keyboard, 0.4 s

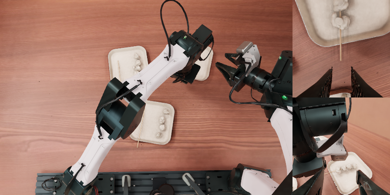R 220 682 335, -66 35 66, 71 2 70, 43. L 105 819 344, 5 100 7, 87 -1 -49, 28. Camera 894, -2 95 31, 100 2 0

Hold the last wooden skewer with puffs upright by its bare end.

L> x1
